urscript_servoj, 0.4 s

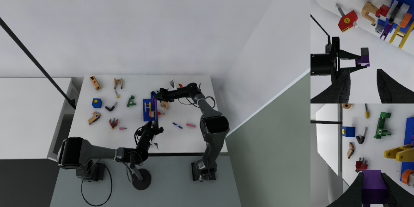R joints 9 109 -76 65 61 -23, 379 -58 182, 13 84 -52, 4 -53 -85, 23. L joints -86 92 -54 81 60 28, 214 -37 199, 88 -28 -38, 4 85 -52, 35. Camera -120 -36 980, 50 -1 -87, 0 -100 1
servoj([0.1625, 1.9058, -1.3309, 1.1366, 1.0707, -0.4051]) # right
rq_move(193) # right
servoj([-1.5091, 1.6033, -0.9362, 1.4108, 1.0482, 0.4869]) # left
rq_move(159) # left

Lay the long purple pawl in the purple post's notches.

servoj([0.1626, 1.9058, -1.3326, 1.1366, 1.0710, -0.4051]) # right
rq_move(255) # right
servoj([-1.4317, 1.6348, -0.9416, 1.4790, 0.9853, 0.4522]) # left
rq_move(161) # left
